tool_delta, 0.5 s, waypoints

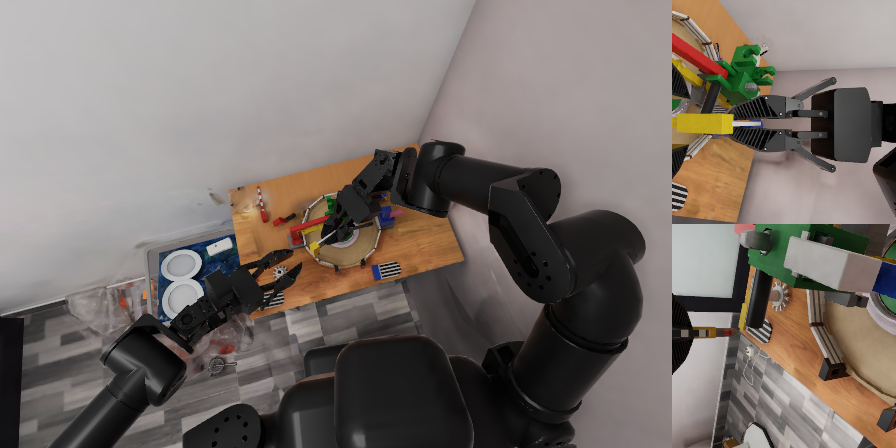R -25 705 198, -57 69 -45, 60 -3 -80, 4. L -105 691 140, 75 32 58, 62 -2 -79, 29. Camera 908, -1 95 31, 100 1 0

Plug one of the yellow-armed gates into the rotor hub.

R500500500500500500496 L499502545500500500501
